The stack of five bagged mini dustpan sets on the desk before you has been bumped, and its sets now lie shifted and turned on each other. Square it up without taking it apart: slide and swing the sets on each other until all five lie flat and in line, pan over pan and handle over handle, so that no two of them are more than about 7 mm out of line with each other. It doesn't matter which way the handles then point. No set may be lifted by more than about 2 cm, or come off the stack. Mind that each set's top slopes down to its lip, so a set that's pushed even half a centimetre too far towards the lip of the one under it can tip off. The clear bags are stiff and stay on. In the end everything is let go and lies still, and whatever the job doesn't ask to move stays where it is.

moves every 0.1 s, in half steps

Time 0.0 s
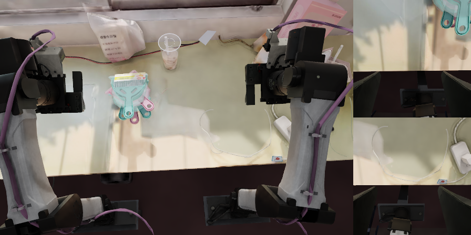C567 R561648326497587548600500506087 L425647318496587549600502504087

R472504496504500500491
R444510492508500501491
R423510488514502501495
R419500482518504501500
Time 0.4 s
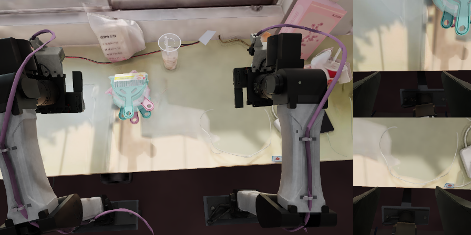C567 R551651326494586550599500510079 L425647318496587549600502504087

R421498480520508502500
R449498486514512501500
R451502488514514501500
R444504492516512501500
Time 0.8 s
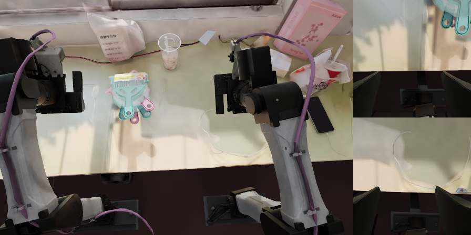C567 R539653324494583556599500511079 L425647318496587549600502504087

R429506489520510502500
R453498490516512503500
R454498493518514503500
R446500496520512503500
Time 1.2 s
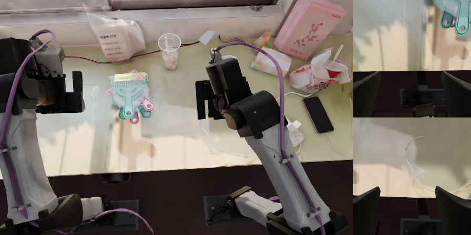C567 R527655322493579561599500511079 L425647318496587549600502504087

R430504491522510502500
R454500495518512501500
R456500499520514503500
R448502502522514504500
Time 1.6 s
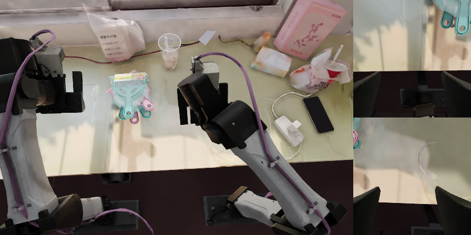C567 R516657321493573567599500511079 L425647318496587549600502504087

R432508497522510502500
R454506501516512501500
R460508505516512501500
R455506507520512502500
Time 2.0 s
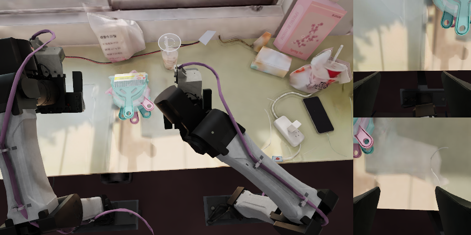C567 R507659320493569572599500511079 L425647318496587549600502504087

R442510504522508502500
R440514503522508500500
R435516505524510500500
R431516505526510500500
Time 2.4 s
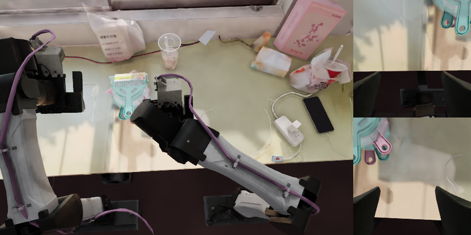C567 R493662319491560579599500511079 L425647318496587549600502504087

R429518507528510500500
R459510507522510500500
R461510507524510500500
R449510510528508502500
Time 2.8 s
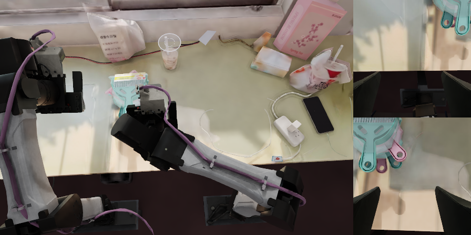C567 R482665320491551586599501510079 L425647318496587549600502504087

R431520507532506500500
R456522505524506496500
R461524507527508494500
R453518514534506497500
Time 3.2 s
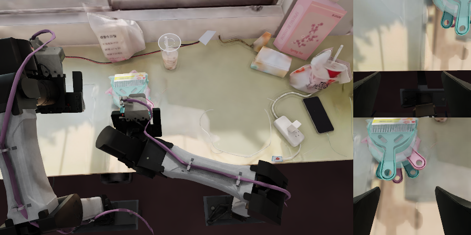C567 R470669321489538592599505510079 L425647318496587549600502504087

R457520511531506492500
R473532508529506484500
R477526512529506486500
R491518507521506484500
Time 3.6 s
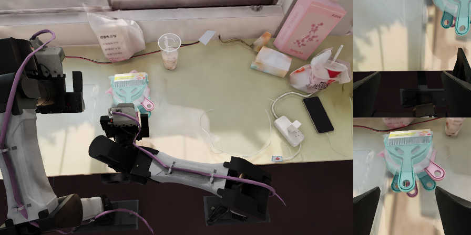C567 R462672323489524597599508510079 L425647318496587549600502504087

R497524508520504479500
R493520510523504488500
R498520506517504483500
R504530504514504475500
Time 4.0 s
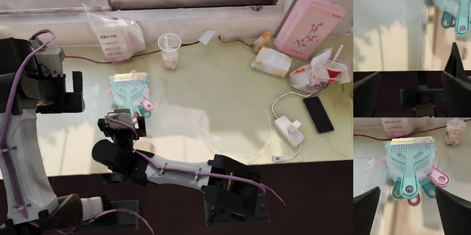C567 R459676325490512599599506509079 L425647318496587549600502504087

R502522504515502483500
R500520504515502485500
R504526504509502481500
R504528506503502480500
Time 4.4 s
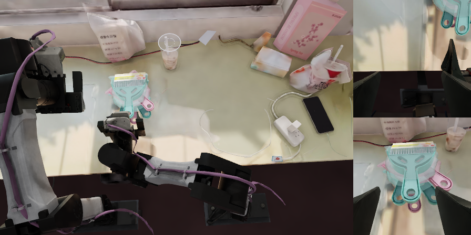C567 R458678327490505599599503509079 L425647318496587549600502504087

R503522508503502486500
R501518510503502492500
R502514506503502492500
R502512502501502492500
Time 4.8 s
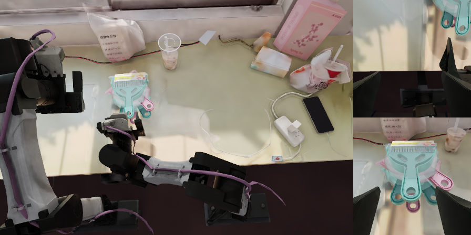C567 R457680327490504599600501510079 L425647318496587549600502504087

R504508502
R504506502
R504506502
R504506502
R504506502
R504506502
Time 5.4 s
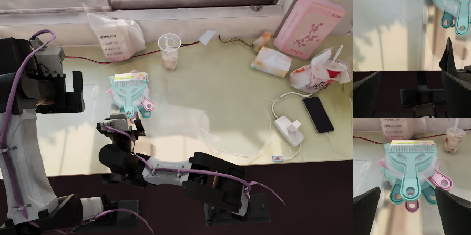C567 R457680327490504599600499510079 L425647318496587549600502504087

R502506500
R502502500
hold
hold
hold
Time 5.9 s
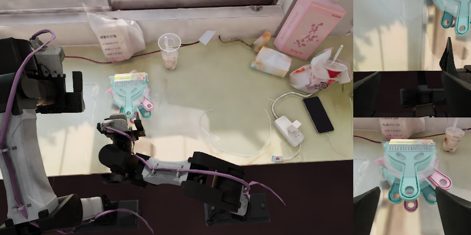C567 R458681327491504600600498509079 L425647318496587549600502504087

R501516512500500502489
R500528522500498502489
R502538528500498500493
R500532522
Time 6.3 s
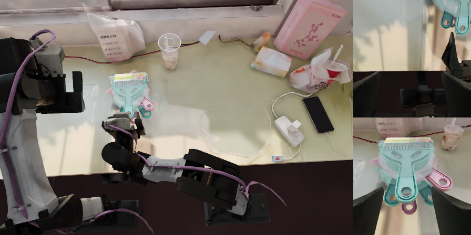C567 R459685330493504600600499507068 L425647318496587549600502504087

R497524516
R493518514500494502500
R493518514
R495518514
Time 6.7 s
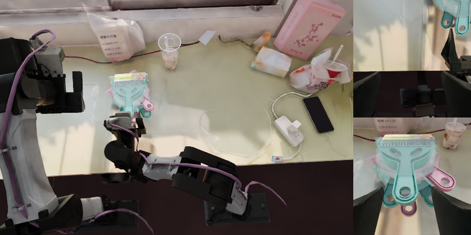C567 R459688332493504600600499507068 L425647318496587549600502504087

R495516512
R495516512
R495516512
R495512510
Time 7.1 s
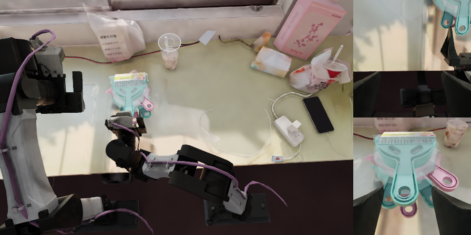C567 R459690334493504600600499507068 L425647318496587549600502504087

R496506506
R496500504
R496500504
R496500504
R496500504
R496500504
R496500504
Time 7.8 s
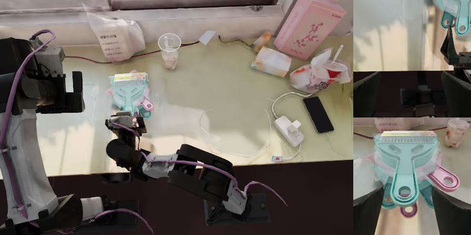C567 R459691334492504600600499508068 L425647318496587549600502504087

R496500502
hold
hold
hold
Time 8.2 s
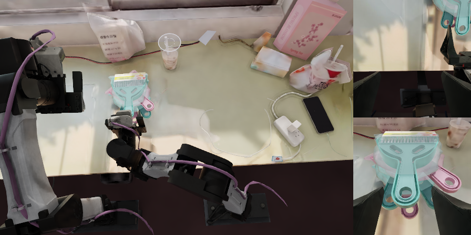C567 R458691334491504600600499509068 L425647318496587549600502504087

hold
R500500500500500500475
R500500500500500500475
R500500500500500500486
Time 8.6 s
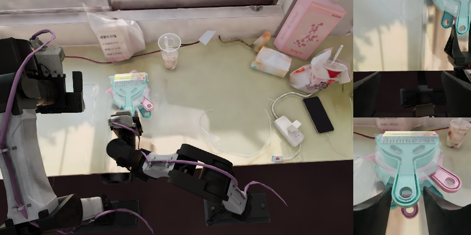C567 R458691334491504599600499509044 L425647318496587549600502504087

hold
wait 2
R500500500500500500495
R500500500500500500495
hold
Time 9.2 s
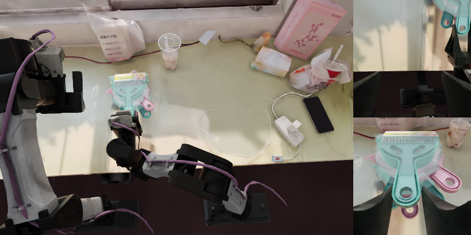C567 R458691334491504599600499509039 L425647318496587549600502504087

hold
hold
hold
R500500500500500500481
R500500500500500500481
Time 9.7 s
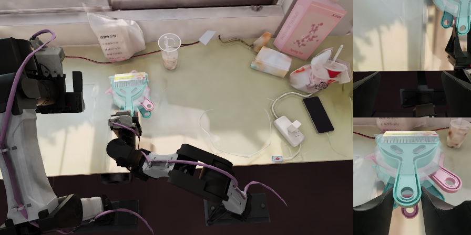C567 R458691334491504599600499509037 L425647318496587549600502504087

R500502500500500500485
R500502500500500500485
R500500500500500500485
R496458502503500508490
R492414503507500517490
R504428504505488512490
R512442505505476510490
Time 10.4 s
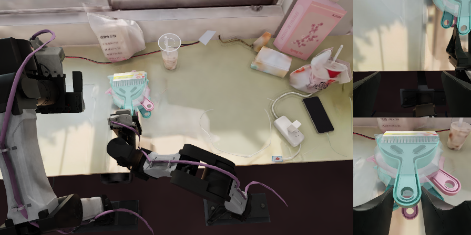C567 R459688335488504599599500512037 L425647318496587549600502504087

R525452508505464508490
R527462510506456504490
R521458512508450505490
R513452509509446509490
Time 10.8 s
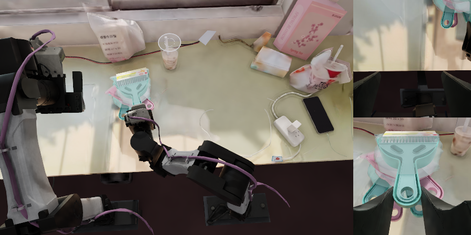C567 R467689338471504596596499529037 L425647318496587549600502504087

R507452509510442507490
R506454506510442507490
R503454508510442507490
R502454506512444507490
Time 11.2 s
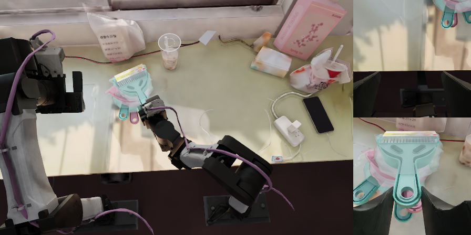C567 R472689342452505588588499548037 L425647318496587549600502504087

R492454497512454507490
R487462491510464505490
R483468489508472505490
R490470495506480504490
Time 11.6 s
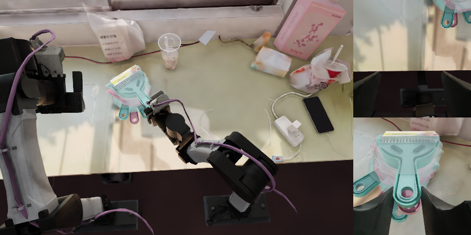C567 R473690343437505578578499563037 L425647318496587549600502504087

R496474500506484504490
R498478502506488504490
R498484502504488502490
R498484502504490502490
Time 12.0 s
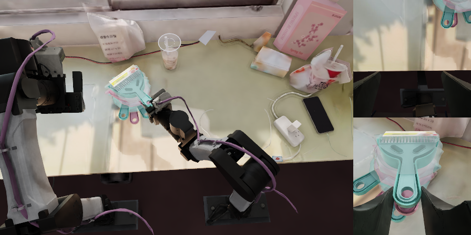C567 R474690344433505574574499567036 L425647318496587549600502504087

R498484504504490502490
R498484502504494502490
R496486500
R494486500
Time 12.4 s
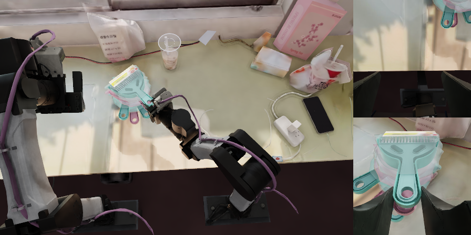C567 R474690344431505573573499569036 L425647318496587549600502504087

R496486500
R496486500
R496484500
R496484500
R496484500
R496484500
R496484502
R496484500
R496486500
R496486502
R496486500
R496486500
R496486500
R496492498502498502490
R496498496500496502490
R494502494498494502490
R496504494
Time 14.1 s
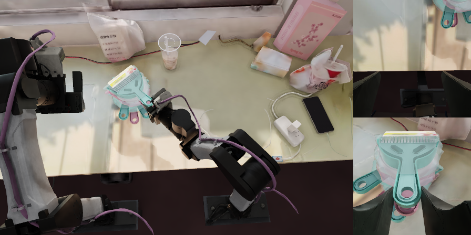C567 R473689344430504571571499570036 L425647318496587549600502504087

R498504496
R500504498
hold
hold
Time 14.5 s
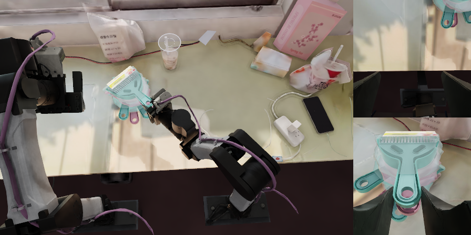C567 R473690343429504570570499571036 L425647318496587549600502504087

hold
hold
hold
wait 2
R500504502
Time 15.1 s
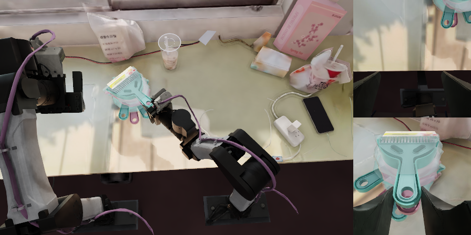C567 R473690343429505570570500571036 L425647318496587549600502504087

R498508502500500498490
R498508502
R498504502
R498504502500500498532
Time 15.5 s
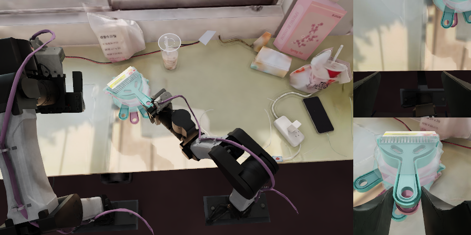C567 R473690344429504570570500571040 L425647318496587549600502504087

R498504502500500498532
R498504502500500498523
hold
hold
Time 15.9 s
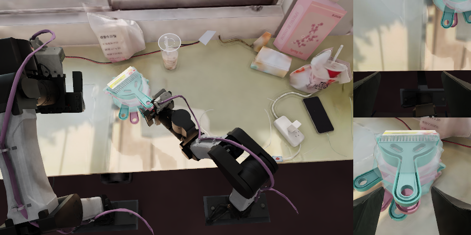C567 R473691344429505570570500571067 L425647318496587549600502504087

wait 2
R513476481504504500500
R529454462504510502500
R526446442504522504500
R511436435506534506500
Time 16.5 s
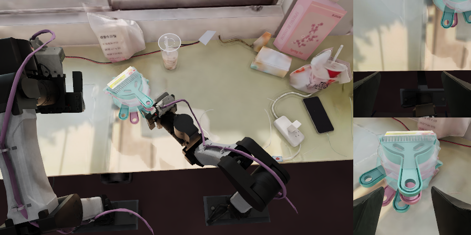C567 R476688340431505573573500569067 L425647318496587549600502504087

R486466443502542504500
R483492463498552502500
R481504481498560502500
R479504490498564504500
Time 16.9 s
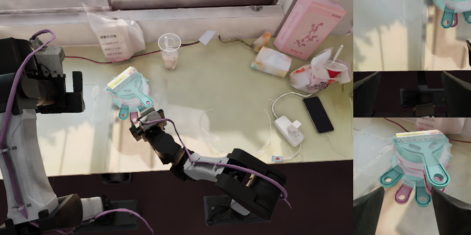C567 R469686329443505582582498557067 L425647318496587549600502504087

R474506496498564506500
R472508500499564508500
R467518508499564508500
R465526511500564506500
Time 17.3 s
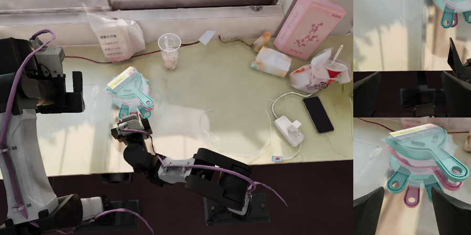C567 R458690328470505595595498530067 L425647318496587549600502504087

R467532518500564506500
R472530520501558508500
R487518515503546510500
R495514516503534508500
